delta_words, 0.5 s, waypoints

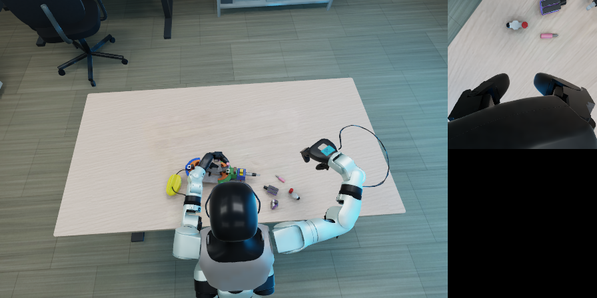R 315 881 407, -1 100 0, -75 -1 66, 31, tips -12 62 126, -11 101 125, -47 42 56. L -7 986 451, 98 18 -9, 9 4 100, 11, tips 9 71 124, 9 89 127, 46 40 54. Camera 1105, -2 88 47, 100 2 0

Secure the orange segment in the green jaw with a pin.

R left 1 down 1 tipaway 0 open 3i500500500m500500500 L left 2 down 12 tipaway 0 close 11t500500500i500500500
